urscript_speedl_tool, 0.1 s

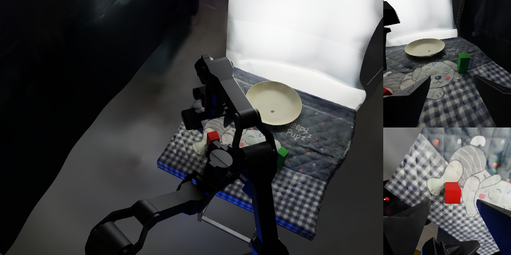R 67 857 593, 1 100 -3, 95 0 30, 72. L 165 861 484, 69 35 63, 68 -1 -74, 71. Camera 959, 0 82 57, 100 0 0

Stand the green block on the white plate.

speedl(in_tool([0.000, 0.000, 0.000, 0.00, 0.00, 0.00]), a=5) # right
rq_move(41) # right
speedl(in_tool([-0.046, -0.216, -0.253, 0.35, -0.35, -0.16]), a=5) # left
rq_move(42) # left
